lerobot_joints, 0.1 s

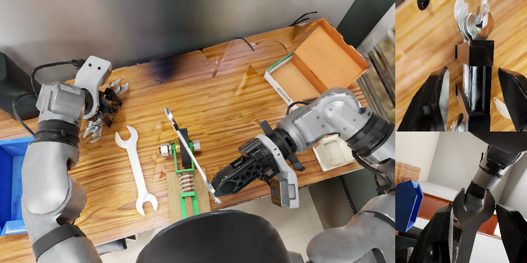R joints -41 -66 27 -12 -59 -71 -38, 147 -32 211, -33 94 -3, -30 -7 95, 39. L joints -89 35 -75 57 -50 54 -40, 408 133 43, 28 -27 -92, -62 -79 4, 46. Camera 87 15 698, 30 -8 -95, -27 -96 0
{"right_j1.pos": -40.8, "right_j2.pos": -65.7, "right_j3.pos": 26.8, "right_j4.pos": -12.3, "right_j5.pos": -58.5, "right_j6.pos": -71.2, "right_j7.pos": -37.8, "right_grip.pos": 49, "left_j1.pos": -89.0, "left_j2.pos": 34.7, "left_j3.pos": -75.0, "left_j4.pos": 57.4, "left_j5.pos": -50.0, "left_j6.pos": 53.5, "left_j7.pos": -39.9, "left_grip.pos": 58}

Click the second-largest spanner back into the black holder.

{"right_j1.pos": -40.8, "right_j2.pos": -65.7, "right_j3.pos": 26.8, "right_j4.pos": -12.3, "right_j5.pos": -58.5, "right_j6.pos": -71.2, "right_j7.pos": -37.8, "right_grip.pos": 0, "left_j1.pos": -88.8, "left_j2.pos": 34.1, "left_j3.pos": -76.2, "left_j4.pos": 58.8, "left_j5.pos": -49.1, "left_j6.pos": 52.6, "left_j7.pos": -41.6, "left_grip.pos": 60}
